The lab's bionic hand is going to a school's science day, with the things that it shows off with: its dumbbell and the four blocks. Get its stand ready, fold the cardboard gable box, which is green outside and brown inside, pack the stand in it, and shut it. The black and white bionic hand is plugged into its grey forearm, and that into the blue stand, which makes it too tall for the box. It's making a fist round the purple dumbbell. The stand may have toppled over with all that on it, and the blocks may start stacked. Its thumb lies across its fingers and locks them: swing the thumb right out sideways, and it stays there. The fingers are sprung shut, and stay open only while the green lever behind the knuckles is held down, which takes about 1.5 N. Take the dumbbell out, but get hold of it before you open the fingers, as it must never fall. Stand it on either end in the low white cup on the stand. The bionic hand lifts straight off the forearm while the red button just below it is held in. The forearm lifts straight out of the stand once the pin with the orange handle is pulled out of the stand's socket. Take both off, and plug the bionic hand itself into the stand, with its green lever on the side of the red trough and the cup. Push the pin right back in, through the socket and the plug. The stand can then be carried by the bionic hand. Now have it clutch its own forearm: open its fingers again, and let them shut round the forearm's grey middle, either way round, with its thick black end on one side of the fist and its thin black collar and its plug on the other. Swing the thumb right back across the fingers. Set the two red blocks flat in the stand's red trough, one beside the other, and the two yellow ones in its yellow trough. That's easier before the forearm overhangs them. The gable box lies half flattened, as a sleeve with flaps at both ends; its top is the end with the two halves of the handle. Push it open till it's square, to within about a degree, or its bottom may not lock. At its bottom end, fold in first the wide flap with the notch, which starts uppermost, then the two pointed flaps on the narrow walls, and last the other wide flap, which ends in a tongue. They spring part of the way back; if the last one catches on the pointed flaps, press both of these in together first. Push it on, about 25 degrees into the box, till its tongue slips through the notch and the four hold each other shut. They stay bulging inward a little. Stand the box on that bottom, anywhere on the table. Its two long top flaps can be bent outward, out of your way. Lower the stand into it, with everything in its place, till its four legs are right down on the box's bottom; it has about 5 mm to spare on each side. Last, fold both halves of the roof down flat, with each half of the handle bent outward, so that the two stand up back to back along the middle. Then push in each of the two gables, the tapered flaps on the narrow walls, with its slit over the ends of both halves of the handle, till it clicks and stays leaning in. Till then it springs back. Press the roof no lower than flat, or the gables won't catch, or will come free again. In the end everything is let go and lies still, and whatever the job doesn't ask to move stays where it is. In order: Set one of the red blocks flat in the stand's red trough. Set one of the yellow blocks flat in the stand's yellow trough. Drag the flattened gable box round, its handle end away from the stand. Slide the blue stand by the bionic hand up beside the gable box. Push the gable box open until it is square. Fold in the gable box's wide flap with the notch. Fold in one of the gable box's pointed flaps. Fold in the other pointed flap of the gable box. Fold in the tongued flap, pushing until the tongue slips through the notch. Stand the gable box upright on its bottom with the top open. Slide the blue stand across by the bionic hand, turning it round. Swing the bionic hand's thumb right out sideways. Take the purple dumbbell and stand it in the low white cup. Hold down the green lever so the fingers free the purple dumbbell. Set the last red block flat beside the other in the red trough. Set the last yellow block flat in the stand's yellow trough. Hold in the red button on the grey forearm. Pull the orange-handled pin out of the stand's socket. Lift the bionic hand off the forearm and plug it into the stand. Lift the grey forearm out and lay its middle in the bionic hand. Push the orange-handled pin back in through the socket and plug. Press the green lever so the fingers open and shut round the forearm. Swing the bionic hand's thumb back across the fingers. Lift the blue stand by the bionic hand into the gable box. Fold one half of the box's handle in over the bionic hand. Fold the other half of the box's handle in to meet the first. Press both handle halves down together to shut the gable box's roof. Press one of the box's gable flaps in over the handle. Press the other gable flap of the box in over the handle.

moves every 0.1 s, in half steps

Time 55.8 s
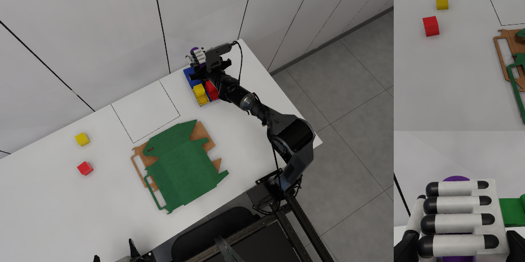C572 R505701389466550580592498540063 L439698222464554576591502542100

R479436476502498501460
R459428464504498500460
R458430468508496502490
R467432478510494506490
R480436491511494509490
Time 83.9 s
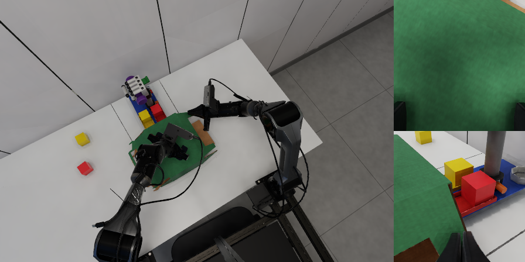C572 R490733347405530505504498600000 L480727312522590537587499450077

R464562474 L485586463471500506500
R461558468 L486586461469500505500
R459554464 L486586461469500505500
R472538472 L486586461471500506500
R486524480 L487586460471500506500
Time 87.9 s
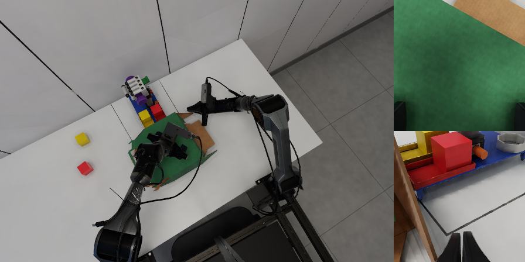C572 R489748358406533504504499600000 L479727313522590538587499450077

R501496503 L488586458471500506500
R499496502 L488586458469500505500
R499496502 L488586458471500506500
R499496502 L489586459471502506500
R499496502 L488586458471500506500
L488586458471500506500
L488586458469500505500
L488586458471502506500
R508500482 L488586458471502506500
R518502462497498501500 L488586458471500506500
R523508446 L488586458471500506500
R521512438 L488586458469500505500
R512514433 L488586458471502506500
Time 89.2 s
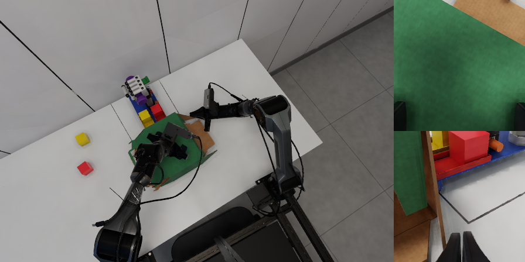C572 R493750350406534504504500600000 L479727313522590538587499450077

R503514432 L489586459471502506500
R489512433 L488586458471500506500
R478508431 L488586458471500506500
R465504433 L488586458469500505500
R456502437 L488586458469502505500
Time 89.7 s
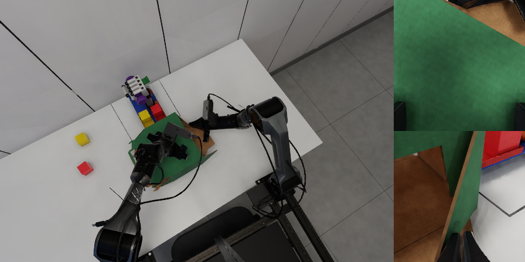C572 R491752339406534505505499600000 L479727313522590538587499450077

R465498454 L489586459471502506500
R479496469 L488588458471502506500
R491496483 L488586458471500506500
R495496485 L488586458471500506500
R495496485 L488588458471500506500
R495496485 L488586458469502505500
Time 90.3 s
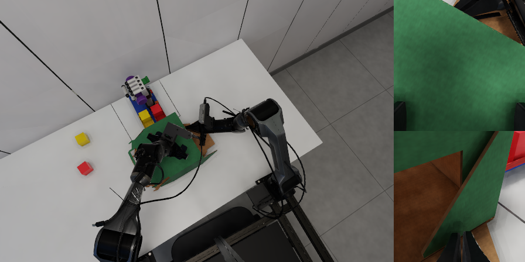C572 R488752336406534505505499600000 L479727313522590538587499450077

R523488493500498500500 L488586458471502506500
R553480501499498497500 L488586458471500506500
R577474511500498493500 L488586458471502506500
R565482513500500493500 L488586458471500506500
R567488505498500492500 L489586459469500505500
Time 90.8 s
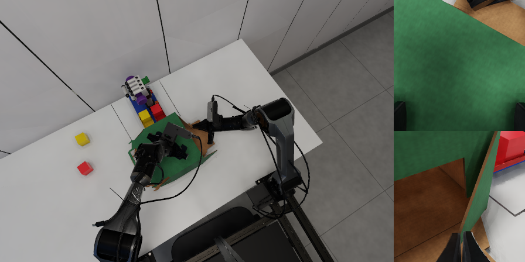C572 R496747337406534504504498600000 L479727313522590538587499450077

R576492496498500487500 L488586458471500506500
R589492495498500485500 L488586458471502506500
R569498497498502487500 L488586458471502506500
R560506477496502486500 L488586458471500506500
R559512458496502486500 L489588459469500505500
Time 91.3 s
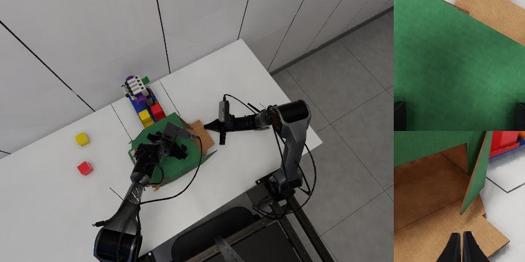C572 R509744334408539504504499600000 L479727313522590538587499450077

R569514443499500486500 L489586459469500505500
R553514457500500488500 L488586458471502506500
R552514456500500488500 L488586458471502506500
R556514449501500487500 L488586458471500506500
R563514440501500487500 L488588458471500506500
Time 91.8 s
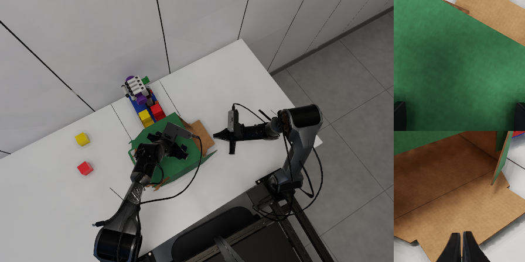C572 R519744323410544505505499600000 L479727313522590538587499450077

R551514453500498488500 L488586458471500506500
R548516450500498488500 L488586458469502505500
R552516443499500486500 L489588456469502505500
R560518431499500486500 L489586459471500506500
R546516446498498487500 L488586458471502506500
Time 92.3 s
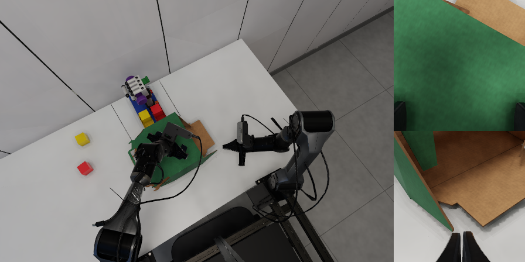C572 R529745312413549505505499600000 L479727313522590538587499450077

R504524454499498490500 L488586458471500506500
R467532457500498493500 L488586458469500505500
R448542455499500495500 L488586458471500506500
R461532472 L489586459471502506500
R482520492499506497500 L488586458471502506500
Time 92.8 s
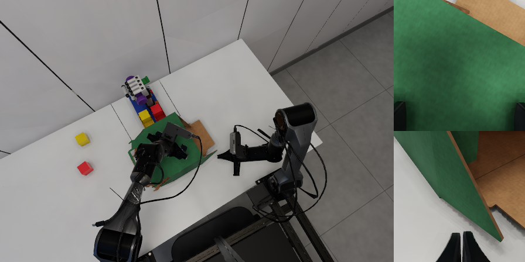C572 R523750304414552503503498600000 L479727313522590538587499450077

R496510500 L488588458469500505500
R501508498 L488586458469500505500
R503506495 L488586458471502506500
R503506495 L488586458471502506500
R504506493 L488586458471500506500
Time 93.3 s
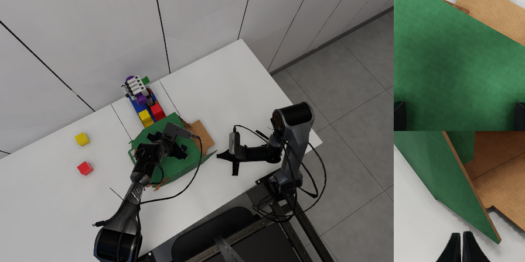C572 R522751304415552505504498600000 L479727313522590538587499450077

R503506495 L488586458471502506500
R504504498 L488586458471502506500
R484502519 L488586458471500506500
R466500538499500502500 L488586458471500506500
R448498553500500504500 L488586458471500506500
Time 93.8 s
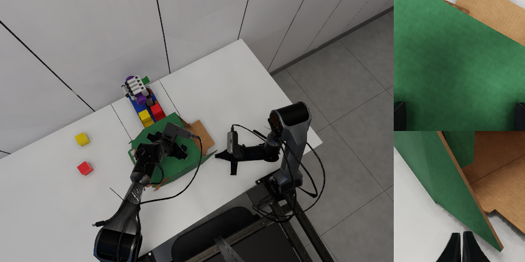C572 R519752305414552503503500600000 L479727313522590538587499450077

R439496559501500505500 L488586458469502505500
R434496549502502504500 L488586458471502506500
R430496540502502504500 L489586459471500506500
R428496523 L488588458471502506500
R428498508501502503500 L488586458471500506500
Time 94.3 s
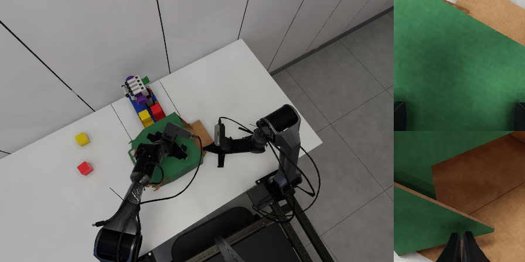C572 R506751312413549502502499600000 L479727313522590538587499450077

R451500504 L488586458469500505500
R473500507 L488586458469500505500
R488498509 L489586456471502506500
R493498508 L489586456471502506500
R493498508 L488586458471502506500
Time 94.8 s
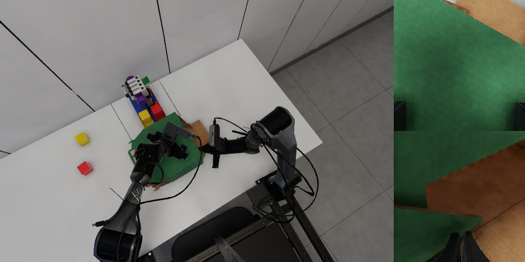C572 R502751312413548503503499600000 L479727313522590538587499450077

R493498508 L488588458469500505500
R494498506 L489586456471502506500
R498498503 L489586456471502506500
R521492519501500503500 L489588456471502506500
R545484538 L488586458471502506500
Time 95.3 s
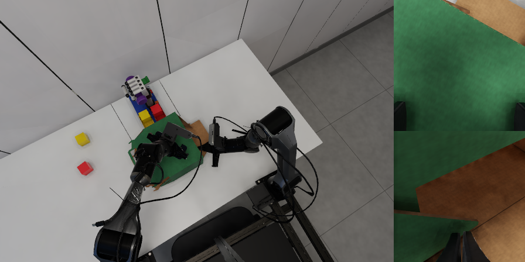C572 R503751314412548504504499600000 L479727313522590538587499450077

R552480545500500504500 L488586458471502506500
R557478545501498505500 L489588456469502505500
R560478547 L489586456471502506500
R556480543502498504500 L489586456471502506500
R541496548500498493500 L489586456471502506500
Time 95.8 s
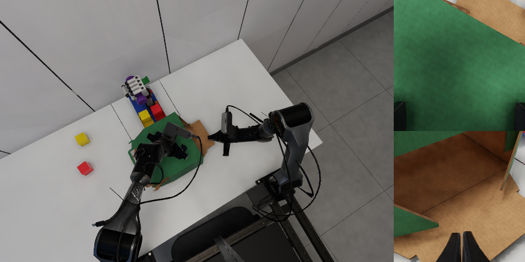C572 R513747325411545505505499600000 L479727313522590538587499450077

R527512549500498484500 L488588458471502506500
R520520549501498479500 L488586458471502506500
R516516532500498484500 L489586456471502506500
R510516527499500486500 L489588456471502506500
R507516523499500486500 L488586458471502506500
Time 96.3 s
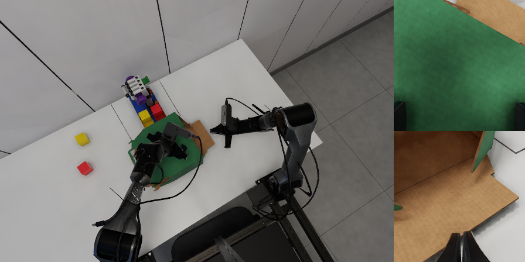C572 R515750333416554504504499600000 L479727313522590538587499450077

R506516522499500486500 L489586456471502506500
R506516517500498488500 L489588456469502505500
R505514512500498488500 L489588456471502506500
R503514511499498490500 L489586456471502506500
R504516509499498490500 L489586456471502506500
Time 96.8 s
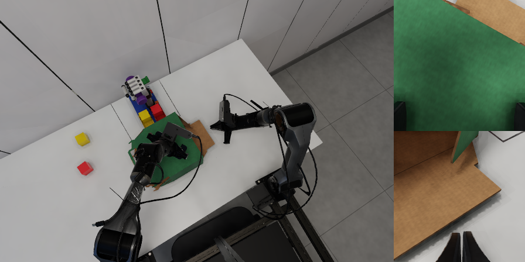C572 R516752338420559505505499600000 L479727313522590538587499450077

R504516509499498490500 L489588456469502505500
R504514505499498490500 L488588458471502506500
R504510500499498495500 L489586456471502506500
R504508498 L489586456471502506500
R505506496 L489588456471502506500
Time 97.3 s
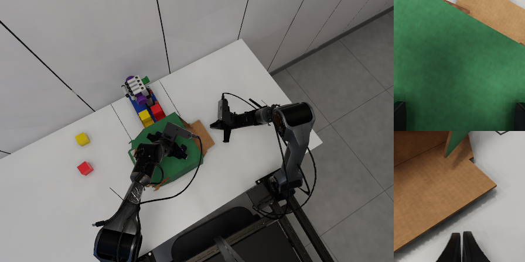C572 R516753339422562504505499600000 L479727313522590538587499450077

R505506496 L489586456471502506500
R505506496 L489588456471502506500
R504504498 L489588456469502505500
R504504498 L489586456471502506500
L489586456471502506500
L489588456471502506500
L488588458471502506500
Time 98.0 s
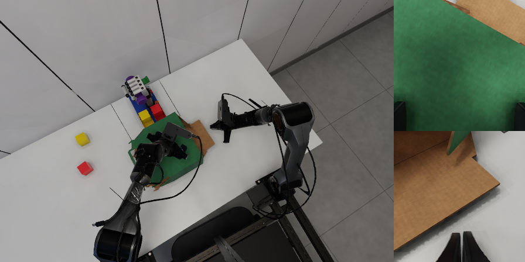C572 R516754338422562503504499600000 L479727313522590538587499450077

L489586456471502506500
R498500499487510499514 L489586456469502505500
R497498498475520499507 L489588456469502505500
R494498499465528500506 L489586456471502506500
R491494499462532501500 L489586456471502506500
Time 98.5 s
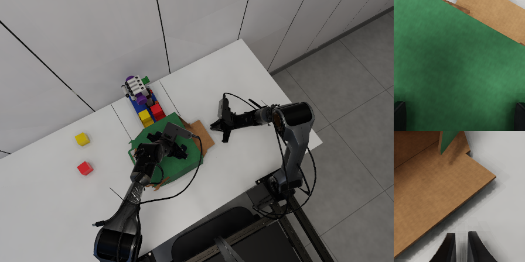C572 R516754338423563503514512598008 L479727313522590538587499450077

R489492498461532503507 L489588456471502506500
R489490498461532503505 L488586458471502506500
R490490501463532504508 L488586458471502506500
R489488503464532502505 L489588456469502505500
R489488503464534502507 L489588456471502506500
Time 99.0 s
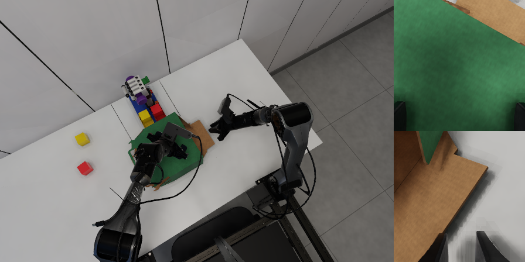C572 R515754337423564502534537586020 L479727313522590538587499450077

R486486504463534504505 L489586456471502506500
R488486505463534504508 L489586456471502506500
R487486506463534504506 L489588456469502505500
R487484506463536504508 L488586458471502506500
R486484508463536504505 L489586456471502506500
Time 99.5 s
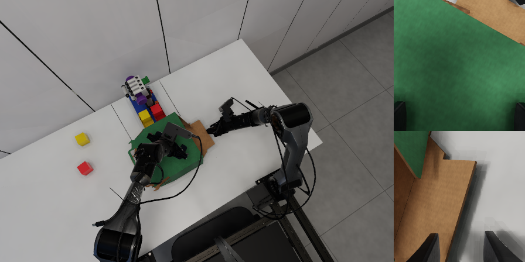C572 R513754336424565502551558564032 L479727313522590538587499450077

R486484508465536505508 L489588456471502506500
R488486509466536503506 L489588456471502506500
R486486508466534503508 L489586456471502506500
R486486508463534504505 L489588456469502505500
R482494503475526504500 L489588456469502505500
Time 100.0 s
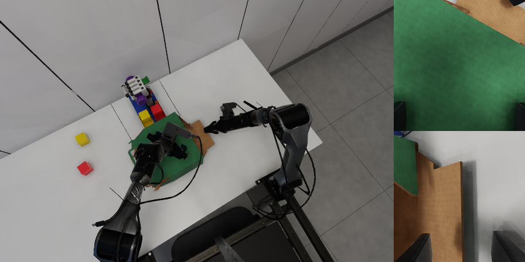C572 R512754336424565502561571535043 L479727313522590538587499450077

R478502501487516502500 L489586456471502506500
R482502503496508502500 L489586456471502506500
R489502503 L489588456471502506500
R495500504 L489588456471502506500
R495498504 L489588456471502506500
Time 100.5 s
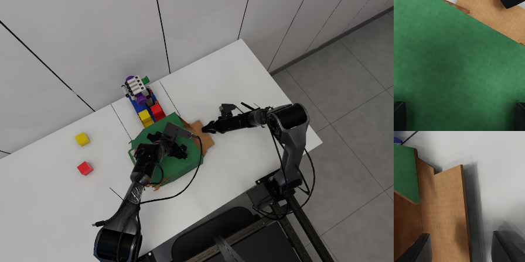C572 R510754336424565503563572529043 L479727313522590538587499450077

R488496497 L489586456469502505500
R479496492 L489588456469502505500
R472496488 L489588456471502506500
R471496485 L489586456471502506500
R480498491 L489586456471502506500
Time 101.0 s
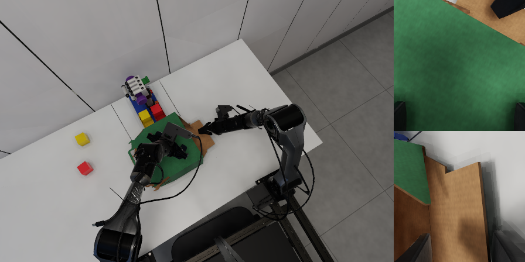C572 R505754334424564503562573529043 L479727313522590538587499450077

R490498497 L489588456469502505500
L489588456471502506500
L489586456471502506500
R498480496 L489586456471502506500
R494464494 L489588456471502506500
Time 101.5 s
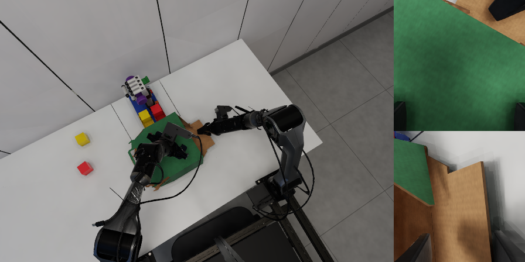C572 R505753334424565504563572529043 L479727313522590538587499450077

R489452491500500500494 L489586456471502506500
R483446485500498500494 L489586456471502506500
R480450483500498500492 L489588456469502505500
R475454483501498503495 L489588456469502505500
R471456483500498504494 L488588458471500506500
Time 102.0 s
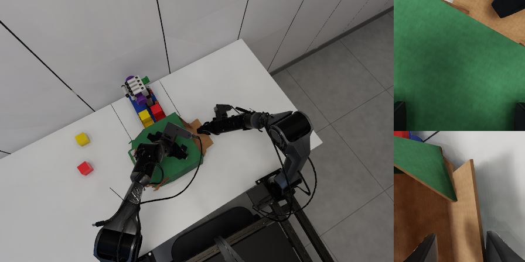C572 R504748333427568506567569527034 L479727313522590538587499450077

R462446478499496509500 L488588458471500506500
R482430475500494512500 L488586458471500506500
R504418477501492514500 L489588456469500505500
R522440487510484511500 L489588456469500505500
R533468496519478504500 L488586458471500506500
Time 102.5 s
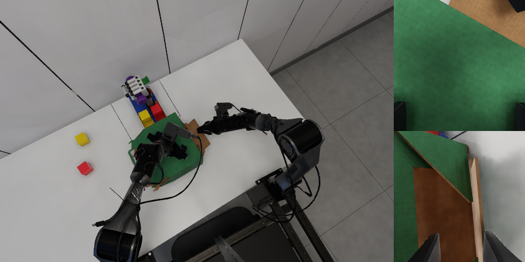C572 R504738330424565505563570533030 L479727313522590537587499450077

R527494502530472501493 L488586458471502506500
R522508506535468500493 L488588458471500506500
R517514507539466500493 L488586458471500506500
R515520509537466501500 L488586458471500506500
R515522509537466501495 L488588458469500505500
